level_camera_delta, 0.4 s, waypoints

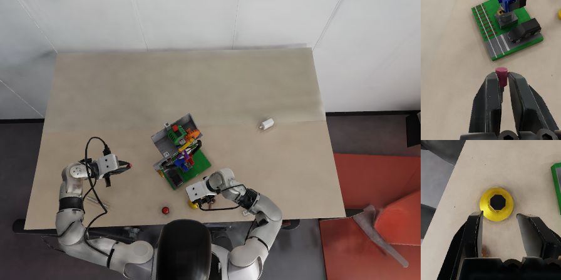R -36 1033 199, -45 87 -21, -43 0 90, 32. L -278 932 287, 69 64 33, 26 19 -94, 10. Camera 1092, 1 92 38, 100 -1 0

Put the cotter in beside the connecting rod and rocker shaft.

R500500500500500500501 L556424502518476451490
